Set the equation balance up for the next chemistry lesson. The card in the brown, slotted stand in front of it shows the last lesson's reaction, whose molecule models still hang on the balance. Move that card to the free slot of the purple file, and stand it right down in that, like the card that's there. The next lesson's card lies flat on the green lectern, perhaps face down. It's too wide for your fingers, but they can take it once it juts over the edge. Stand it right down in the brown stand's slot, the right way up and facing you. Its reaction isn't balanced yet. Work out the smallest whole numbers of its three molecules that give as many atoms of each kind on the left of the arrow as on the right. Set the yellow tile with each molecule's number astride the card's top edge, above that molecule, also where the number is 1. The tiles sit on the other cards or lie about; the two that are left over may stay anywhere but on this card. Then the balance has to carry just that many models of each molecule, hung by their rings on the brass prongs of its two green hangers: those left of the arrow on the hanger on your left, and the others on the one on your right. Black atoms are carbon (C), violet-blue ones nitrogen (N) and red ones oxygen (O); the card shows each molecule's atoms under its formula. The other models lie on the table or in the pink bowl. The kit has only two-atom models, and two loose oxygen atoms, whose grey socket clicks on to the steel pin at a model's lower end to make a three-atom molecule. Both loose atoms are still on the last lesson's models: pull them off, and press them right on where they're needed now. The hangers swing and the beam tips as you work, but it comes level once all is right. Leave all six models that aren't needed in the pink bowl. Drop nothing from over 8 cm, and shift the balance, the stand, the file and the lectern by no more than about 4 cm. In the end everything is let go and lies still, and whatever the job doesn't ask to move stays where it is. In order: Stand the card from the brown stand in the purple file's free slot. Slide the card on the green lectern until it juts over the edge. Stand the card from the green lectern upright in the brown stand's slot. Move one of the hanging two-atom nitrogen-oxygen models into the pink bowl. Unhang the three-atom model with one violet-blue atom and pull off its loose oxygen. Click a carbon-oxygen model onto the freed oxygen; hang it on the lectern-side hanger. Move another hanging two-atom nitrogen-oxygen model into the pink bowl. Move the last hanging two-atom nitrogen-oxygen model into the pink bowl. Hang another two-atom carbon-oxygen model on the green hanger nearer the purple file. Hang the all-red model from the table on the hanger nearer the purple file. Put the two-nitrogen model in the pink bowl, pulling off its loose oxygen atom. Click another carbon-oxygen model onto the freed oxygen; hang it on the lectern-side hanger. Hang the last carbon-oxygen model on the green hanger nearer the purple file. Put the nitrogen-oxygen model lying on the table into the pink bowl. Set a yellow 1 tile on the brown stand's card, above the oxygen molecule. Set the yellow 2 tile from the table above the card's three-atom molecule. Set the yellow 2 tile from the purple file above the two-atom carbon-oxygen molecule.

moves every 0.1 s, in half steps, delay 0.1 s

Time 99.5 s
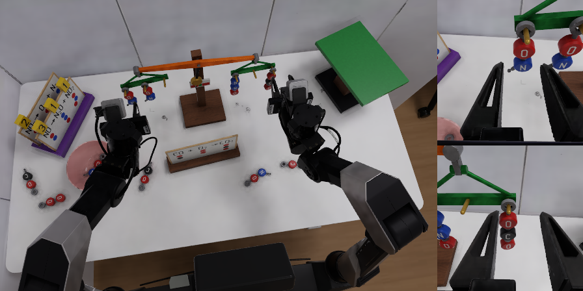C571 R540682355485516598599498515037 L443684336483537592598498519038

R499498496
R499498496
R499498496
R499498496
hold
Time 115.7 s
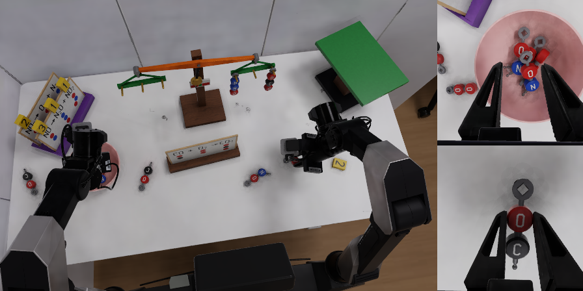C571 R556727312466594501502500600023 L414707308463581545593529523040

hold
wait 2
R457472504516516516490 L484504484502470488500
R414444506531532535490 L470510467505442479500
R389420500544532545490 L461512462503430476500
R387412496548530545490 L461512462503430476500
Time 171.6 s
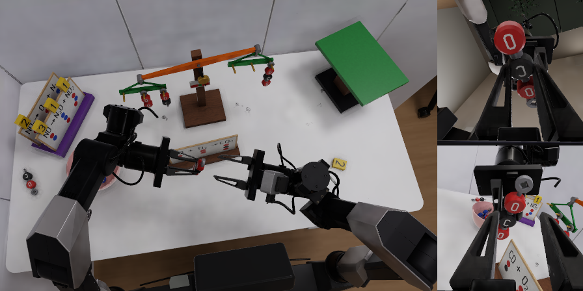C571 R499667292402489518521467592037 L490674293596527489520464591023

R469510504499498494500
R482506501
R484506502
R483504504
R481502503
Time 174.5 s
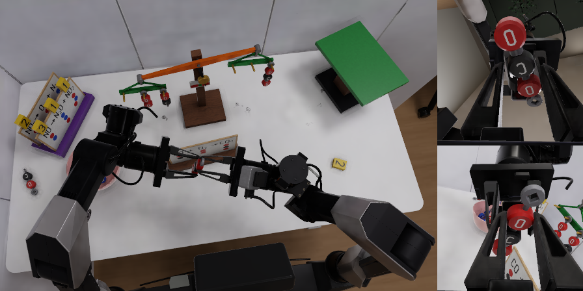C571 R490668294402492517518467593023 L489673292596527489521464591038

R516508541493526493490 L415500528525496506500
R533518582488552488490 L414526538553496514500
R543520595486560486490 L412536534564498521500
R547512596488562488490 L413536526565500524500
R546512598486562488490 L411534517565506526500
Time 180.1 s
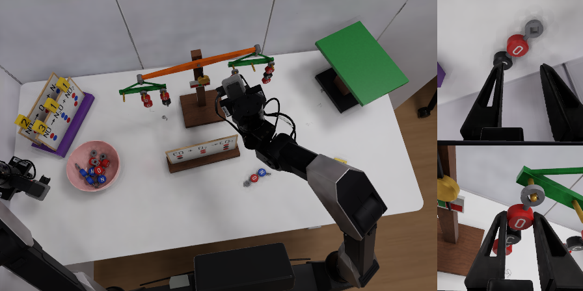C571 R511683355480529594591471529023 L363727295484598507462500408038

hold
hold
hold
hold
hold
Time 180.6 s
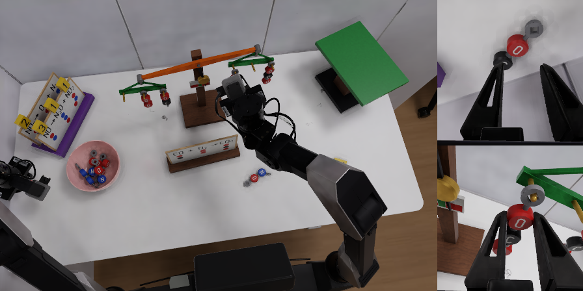C571 R511683355480529594591471529023 L363727295484598507462500408038

hold
hold
hold
hold
hold
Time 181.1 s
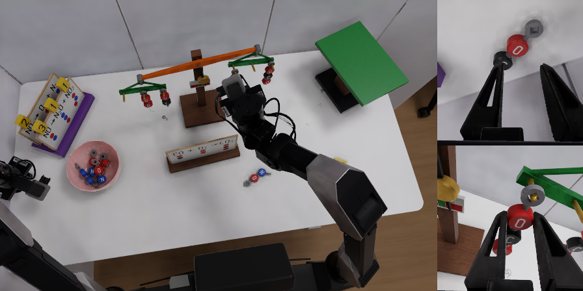C571 R511683355480529594591471529023 L363727295484598507462500408038

hold
hold
hold
hold
hold
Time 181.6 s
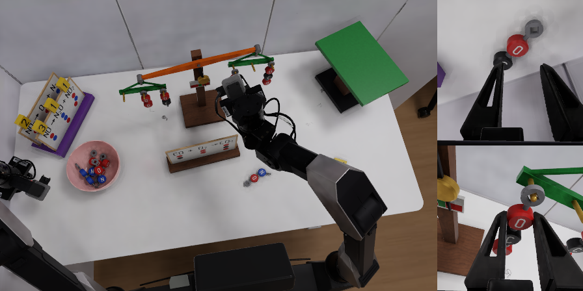C571 R511683355480529594591471529023 L363727295484598507462500408038

hold
hold
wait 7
R499498510 L500522500
R497496520 L500544502502498498500
R498498516500500500515 L500550500
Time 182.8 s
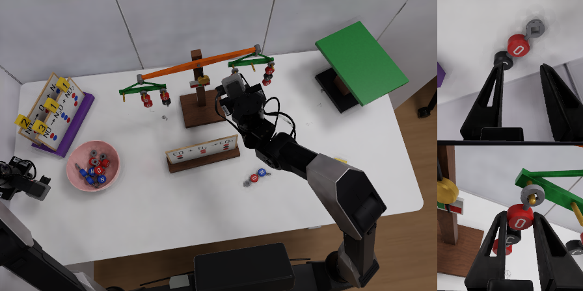C571 R510682356480529594591470529023 L362729296483598508462501408038

R501500510500500500515 L500548500
R506496485500500500513 L500528500
R509488463 L500512500
R512488449 L500504500500500500463
R508474443 L500502500500500500463
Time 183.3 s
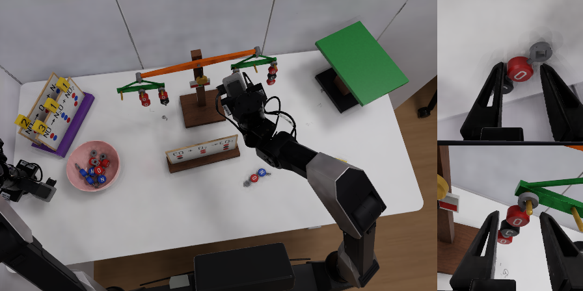C571 R512683355481530594591469528037 L362736296484598507462500407031

R504478460 L500500500500500500476
R499486480 L500500500500500498478
R499496492 L500500500500500498478
R501502496 L500502500500500500478
R499504496 L500484500
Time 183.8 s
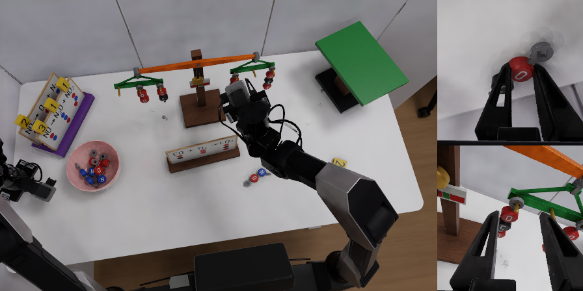C571 R513680349480529594591469529037 L362736296484598507462500407023

R499504496 L500472500
R499504496 L500468502
R499504496 L499478504
R499504496 L500482502
R499504496 L500482500
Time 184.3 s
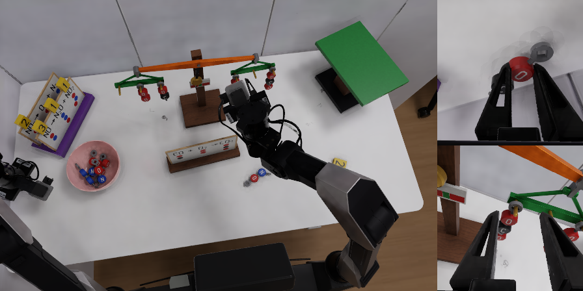C571 R513680349480529594591469529037 L362732296484599506462500407023

L500482502
L500482502
L500482502
L500482500
L498486502
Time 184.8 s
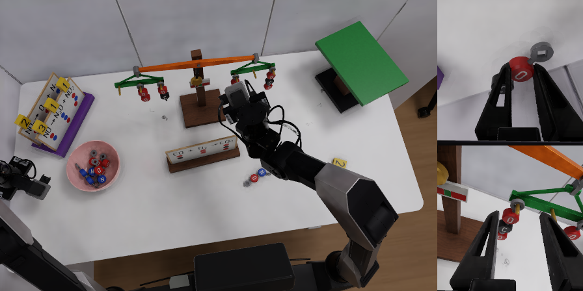C571 R513680349480529594591470529037 L362728296484599506462500407023

L500492500
hold
hold
hold
hold
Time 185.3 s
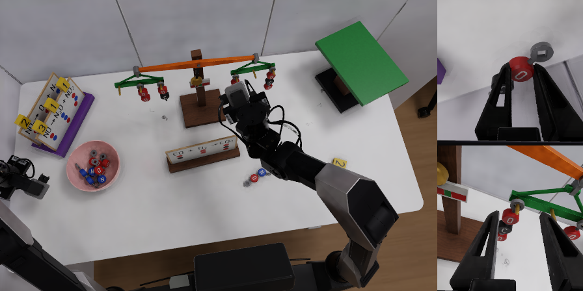C571 R513680349480529594591470529037 L362726296484598507462500407023

hold
hold
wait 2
L530484515511478481490
L563466527519456464490
L576456535522450459490
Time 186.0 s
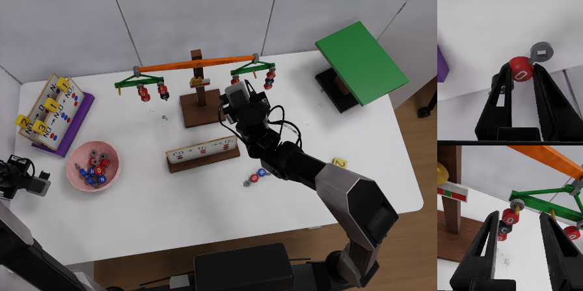C571 R513680349480529594591470529037 L366725297492599510474507404023

L580454536524450457490
L580454536524450457490
L580454534522450459490
L582456534522452459490
L582456534524452459490
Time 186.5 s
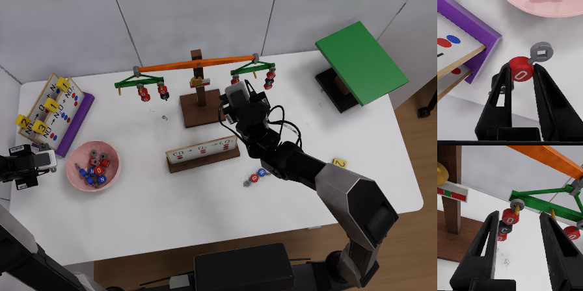C571 R513680349480529594591470529037 L385714306519592533530527408023

L582456532524452459490
L582456530524452459490
L584456531524452457490
L587456529526452459490
L587458529526452459490
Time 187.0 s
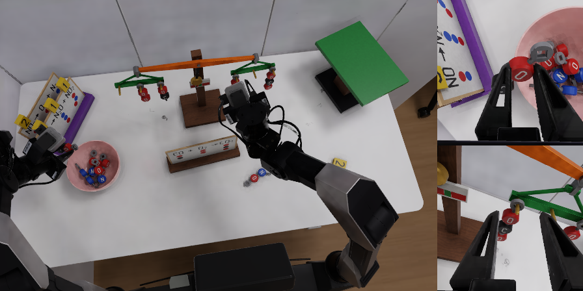C571 R513680349480529594591470529037 L403703315528572563578521441023

L587458527526454461490
L587458529524454461490
L589458529524454459490
L591456529526454459490
L593458528526454459490
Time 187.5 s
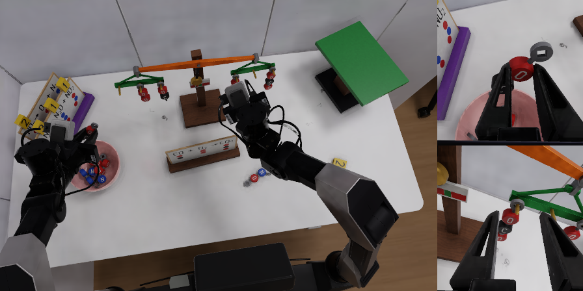C571 R513680349480529594591470529037 L421692323512547587599495489023

L595458530524454459490
L595460530524456459490
L575472539519468468490
L558486549513480480490
L527496534505490491490
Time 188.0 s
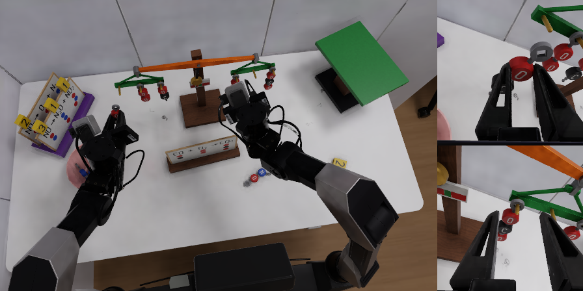C571 R513680349480529594591470529037 L438682331488529595589462523023

L514502514
L506500501
L504498501
L504498501
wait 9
L499500506
L497502510
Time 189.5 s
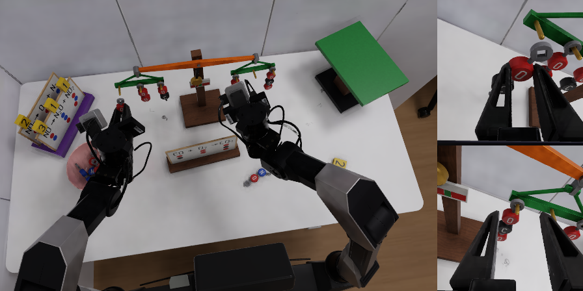C571 R513680349480529594591470529037 L441682334486528595588459525023

L494504515
L493506517
L492508515
L492506515
L494506515
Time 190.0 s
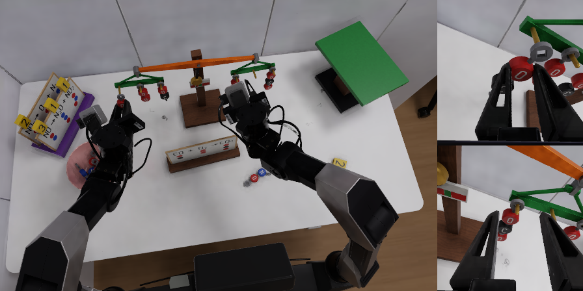C571 R513680349480529594591470529037 L441682337487528595588458524023

L494506515
L495506509
L495502505
L496502501
L496502501
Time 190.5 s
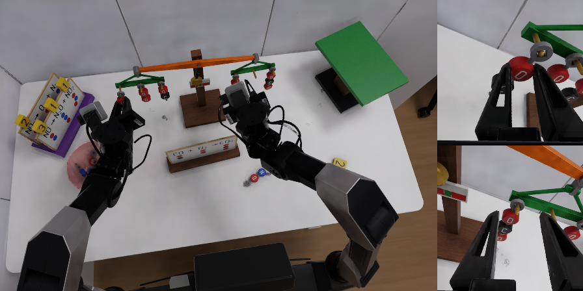C571 R513680349480529594591470529037 L440683339487528595588458524023

L496504501
L496504501
L496504501
L496504501
L496504501
L496502501
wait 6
R534494473494498489500 L499500510
R570490448489494478500 L497498520
R593474431490492474500 L498500516500500500516
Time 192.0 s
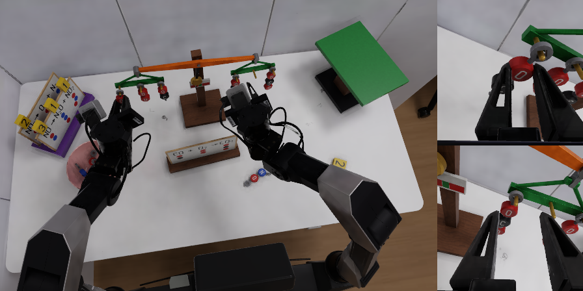C571 R515682346480534592589466531037 L440683340486527595587458525023

R599460430491494478500 L499500506500500500516
R600462428491494478500 L504492470500500500514
R600466428491494476500 L509482441
R600468428489494476500 L540492419497510504500
R599468430489494478500 L571510413495520509500
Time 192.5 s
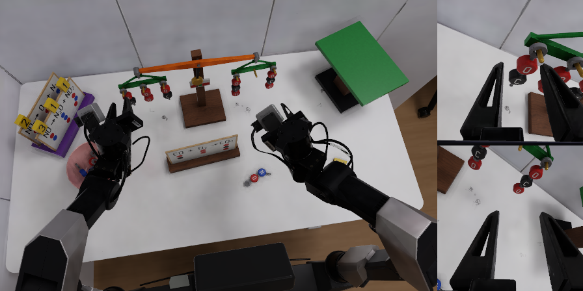C571 R537678329484548586576450542037 L440681336487528595588459524038

R599470430491494478500 L593534415492526513500
R597470429491494476500 L603546418490530515500
R563476457496498487500 L610552425487536516500
R526480486 L611556431487540518500
R506488499 L612558440485544520500
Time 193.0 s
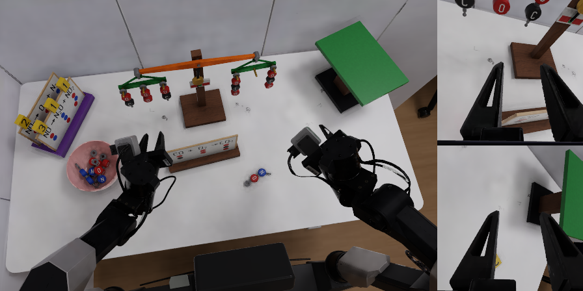C571 R556674314489558581564442550037 L463690317506535593595471505038

L615564446483548522500
L616572456482552526500
L614578464482554528500
L614578468480554527500
L614578470480554527500
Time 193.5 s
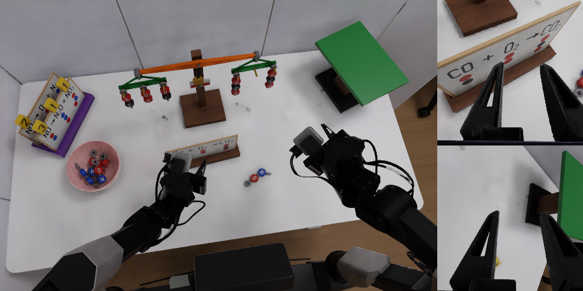C571 R556673315489557582565442549037 L490706306535551578593489466038

L613576472482554528500
L613576472482554528500
L614578470480554527500
L613578472480554525500
L569548484488532514500
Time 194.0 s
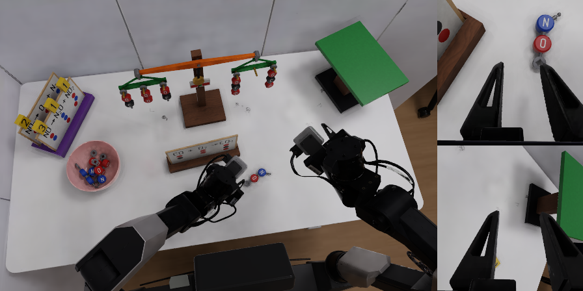C571 R556673315489557582565442549037 L517724299550572547569500427038

L527520494495508505500
L505498497
L502494500
hold
hold
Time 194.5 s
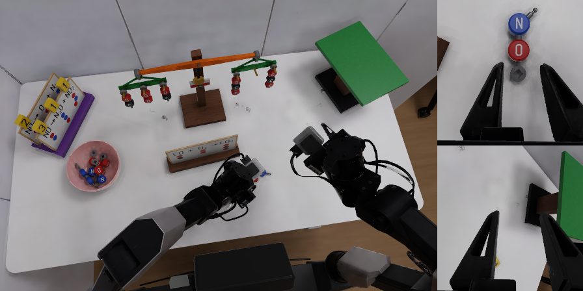C571 R556673315489557582565442549037 L523729298551577539562499421038

hold
L511514508
L520530517500502502500
L523540520
L520542515
L513524508
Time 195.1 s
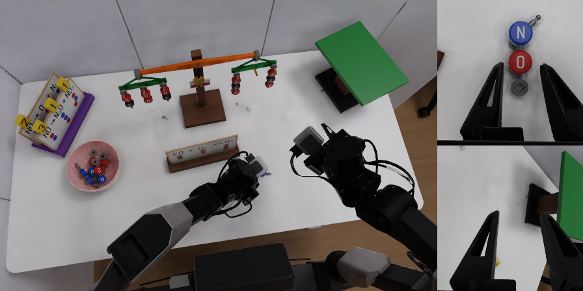C571 R556673315489557582565442549037 L526733300550577539561500421038

L506508503
L502502500500500500462
L502498500500500498462
L502498500500500498476
L502498500500500500478
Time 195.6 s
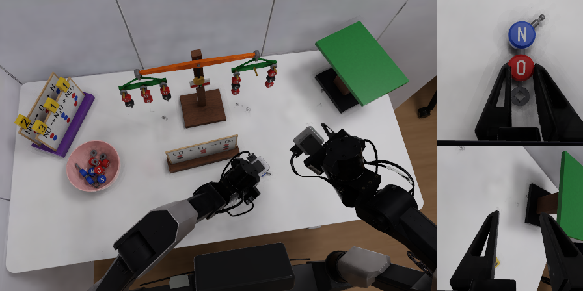C571 R556673315489557582565442549037 L527736301550577539561500421023

L502498498500500500478
L502498498500500500478
L500480500
L500460500
L504442503
L504438503
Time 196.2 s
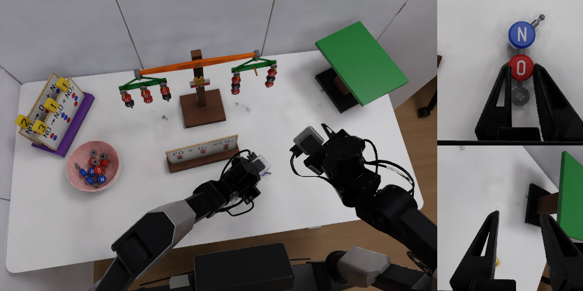C571 R556673315489557582565442549037 L527732301549578538561500421023

L502462500
L502484500
hold
hold
hold
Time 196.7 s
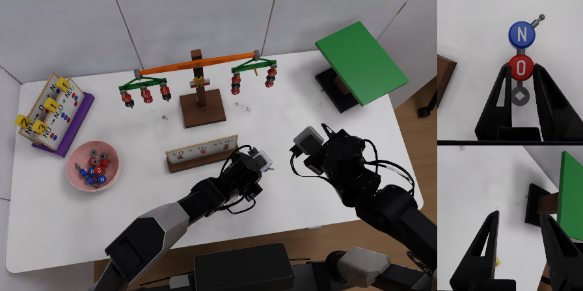C571 R556673315489557582565442549037 L527725302551577539561500421023

hold
L450492495503488507490
L398482493504474515490
L368472489506468517490
L367464495508466515490
L366470490506466517490
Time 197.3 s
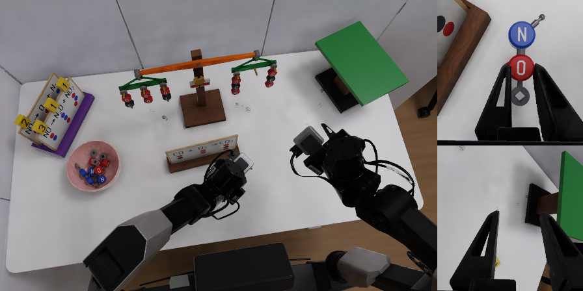C571 R556673315489557582565442549037 L509722300535580549573509432023

L366474490504468517490
L364476490504468517490
L364476492506468515490
L364478490506470515490
L364480490504470515490
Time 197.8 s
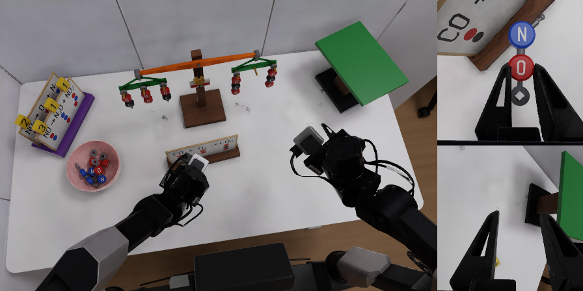C571 R556673315489557582565442549037 L477716299509581558586523454023

L364482490504470515490
L364482492506468515490
L361482494506468517490
L361484496504468517490
L362486504504468515490
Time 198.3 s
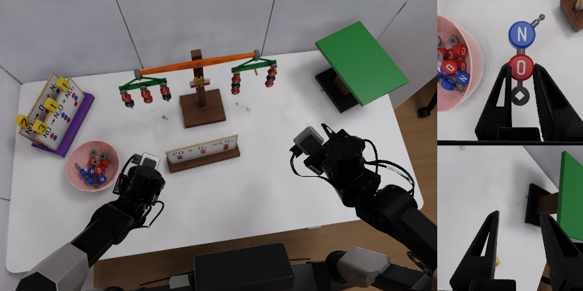C571 R556673315489557582565442549037 L445712297483578561591536478023

L363488512506468515490
L369500527506466517490
L375510540506466517490
L421546531503478510490
L460576512499488504490
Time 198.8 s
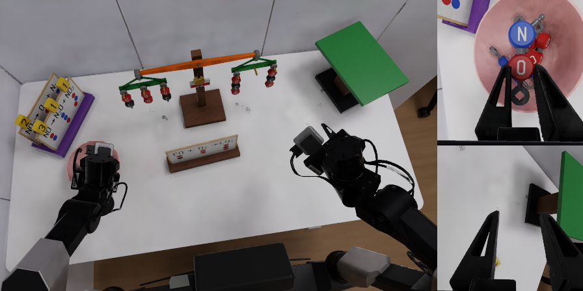C571 R556673315489557582565442549037 L415711303459570558587548504023

L488558496496496501518
L493528495496498501518
L496500499502500500515
L496498499
hold
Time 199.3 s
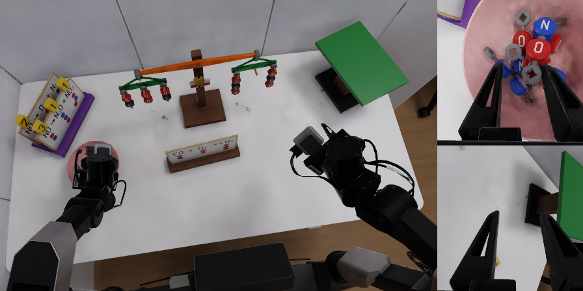C571 R556673315489557582565442549037 L412720304456571555587550505039

hold
hold
L498482498
L498464500
L500452502
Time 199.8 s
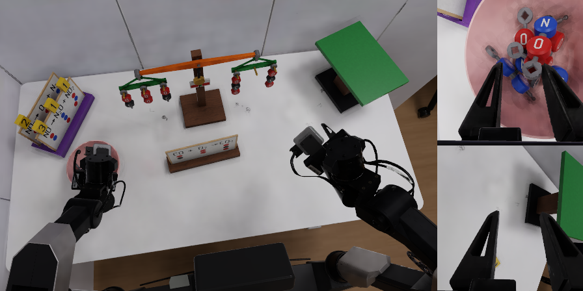C571 R556673315489557582565442549037 L412719303456571555587550505039

L499450504
L479434531507508491500
L457418560513516480500
L433422587525522467500
L423442598528528460500
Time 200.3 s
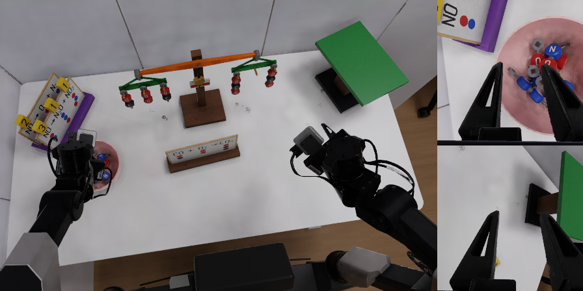C571 R556673315489557582565442549037 L409704312470572563592540498039

L412466602529530456500
L408478604529530456500
L392496585526530457493
L383510568524530457493
L414518534512514475495
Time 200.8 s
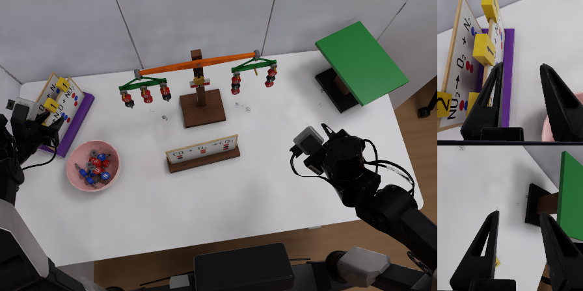C571 R556673315489557582565442549037 L391695335521554582596506472036

L458516512501500492500
hold
L504490503
L504496503
L504498503
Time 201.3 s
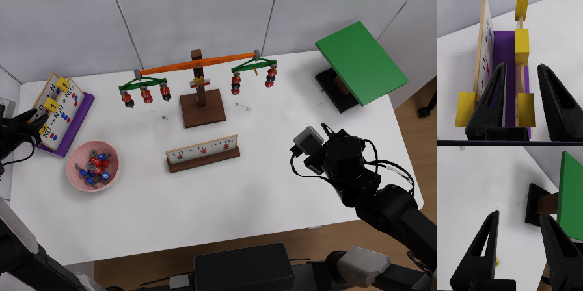C571 R556673315489557582565442549037 L382698337526551582595499470033

L504498503
L504500501
L504498501
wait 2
L513510520
L522520540
L524524544
L517530539
L507518523
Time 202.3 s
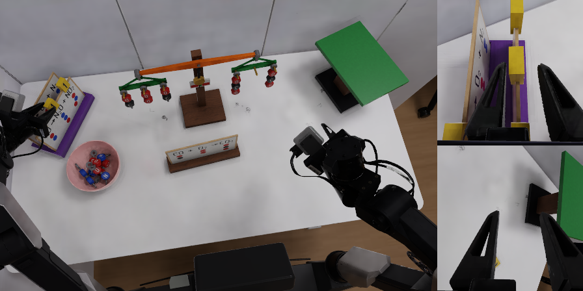C571 R556673315489557582565442549037 L386700343527550582595500469033

L503506510
L500502502500498502468
L498500500500498502468
L500500500500500500481
L500500500500500500488
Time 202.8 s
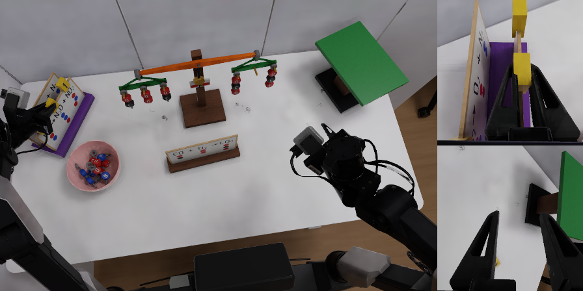C571 R556673315489557582565442549037 L386702346527550582595500469014

L500500500500500500488
L500502500500500500488
L500484500
L500466500
L498454500
L498450500
L500468500
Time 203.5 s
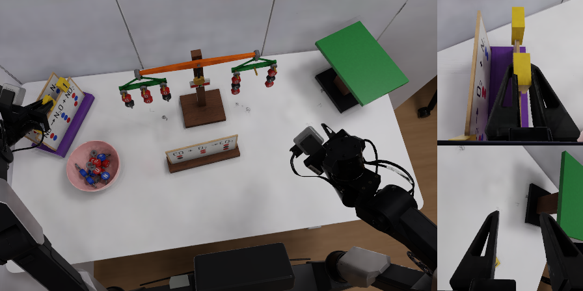C571 R556673315489557582565442549037 L386697346527551582595500469013

L500486500
hold
hold
hold
R527538496493488509500 L552502487500514500490
R555576494483478518500 L605502473500528500490
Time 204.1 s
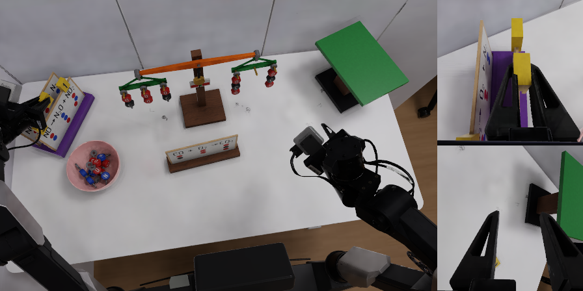C571 R555674315485558580564443552037 L387694345528550582595501468014

R594596492477482517500 L638500466500536500490
R606586495481486519500 L640496466500538500490
R607590498479488519500 L639500464500538500490
R607600498477488519500 L639502464500536500490
R607608500473488520500 L639504464500536500490
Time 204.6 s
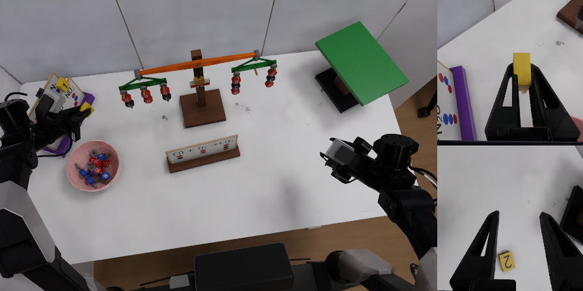C571 R570694312455564562552462577037 L418694338550550570582500442014

R606616497467488519500 L639500464500538500490
R598616496465486521500 L637500463500538500490
R593612498464484523500 L639502464500538500490
R591614497464482525505 L639504462500538500490
R588616495464482527505 L639504460500538500490
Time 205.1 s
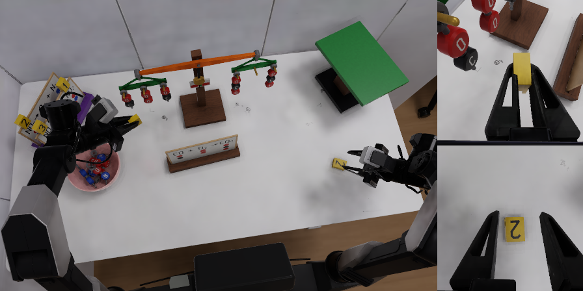C571 R590717310437568537536483592038 L451695330569550552560500420014

R557580496475492521500 L637502459500538500490
R527546498482500514500 L637502461500538500490
R507516497493500505500 L639502464500538500490
L639506464500540500490
L586504476500526500490
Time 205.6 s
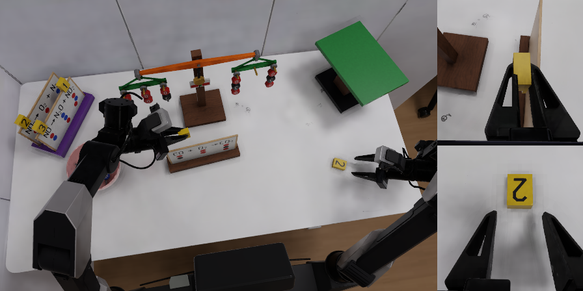C571 R599730309427564525532500595041 L483695320582550528532500405014

L534502491500510500490
hold
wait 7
L500506500
L500512498
L500514498
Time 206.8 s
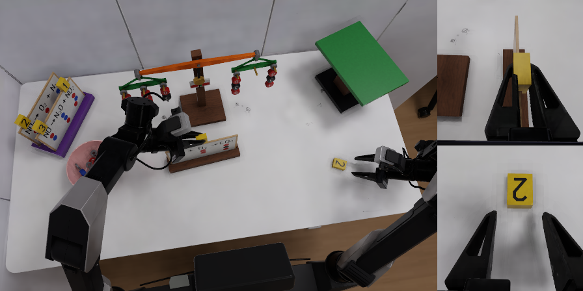C571 R599730309427564524532500595041 L491696318584550521524500403014

L500516498
L500516500
L500514498
L500516498
L500518500
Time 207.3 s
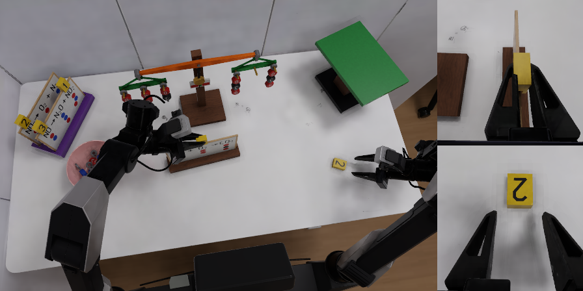C571 R599730309427564524532500595041 L491698318584550521524500403014

L500514500
L500514500
L500518500
L500518498
L500512498
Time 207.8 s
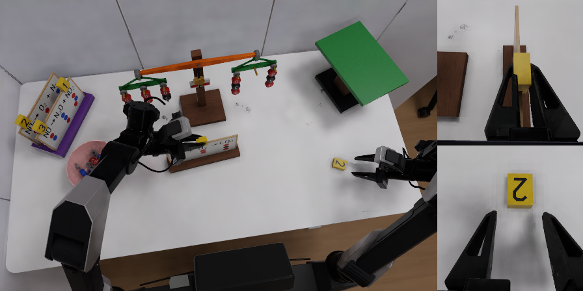C571 R599730309427564524532500595041 L491701318584550522524501403014

L500506500
L502504500
hold
hold
L500504500
L500504500
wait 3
R483516508 L500502500500500500520
R465534515498500498500 L500502500500500500520
R456538512 L475486492500500500516
